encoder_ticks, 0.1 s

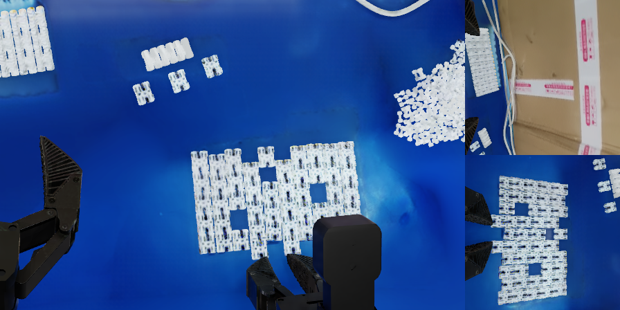R joints 17 -27 61 -109 -53 13 -67, 126 -43 16, 42 -2 -91, -4 -100 0, 23. L joints 58 9 5 -144 5 27 -5, 274 226 200, 81 -13 -58, -16 -99 -1, 95. Camera 158 180 847, 10 -22 -97, -14 -97 21
2242,1744,2737,807,1449,2195,1291,23,2708,2150,2108,405,2109,2351,1992,95

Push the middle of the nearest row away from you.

2236,1745,2733,808,1444,2199,1292,22,2708,2150,2108,405,2109,2351,1992,95
